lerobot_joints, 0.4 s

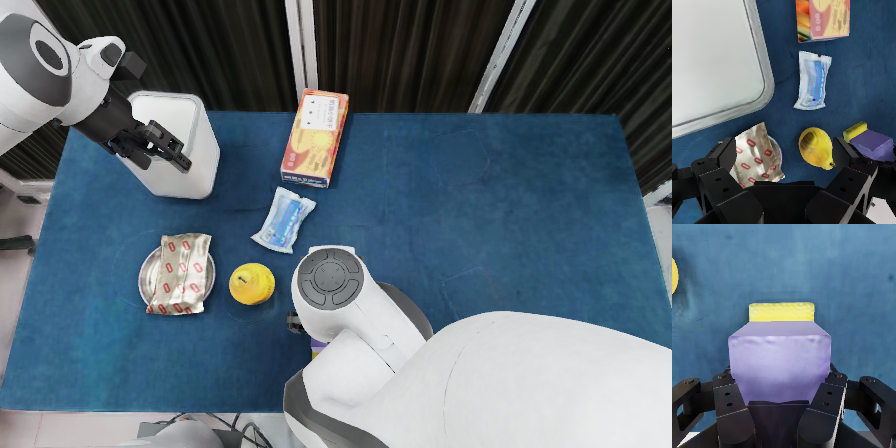R joints 37 -1 14 -162 2 161 -1, 234 29 71, 0 0 -100, 9 -100 0, 57. L joints 6 -3 11 -135 -23 117 -2, 442 311 213, -9 -40 -91, -20 -89 41, 85. Camera 112 12 865, 36 3 -93, 9 -100 0
{"right_j1.pos": 36.5, "right_j2.pos": -1.4, "right_j3.pos": 14.0, "right_j4.pos": -162.5, "right_j5.pos": 1.5, "right_j6.pos": 160.7, "right_j7.pos": -1.2, "right_grip.pos": 67, "left_j1.pos": 6.3, "left_j2.pos": -2.9, "left_j3.pos": 11.2, "left_j4.pos": -134.5, "left_j5.pos": -22.7, "left_j6.pos": 117.2, "left_j7.pos": -2.0, "left_grip.pos": 99}

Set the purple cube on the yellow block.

{"right_j1.pos": 36.3, "right_j2.pos": -0.7, "right_j3.pos": 14.0, "right_j4.pos": -162.4, "right_j5.pos": 0.9, "right_j6.pos": 161.4, "right_j7.pos": -0.8, "right_grip.pos": 28, "left_j1.pos": 6.3, "left_j2.pos": -2.9, "left_j3.pos": 11.2, "left_j4.pos": -134.5, "left_j5.pos": -22.7, "left_j6.pos": 117.2, "left_j7.pos": -2.0, "left_grip.pos": 100}
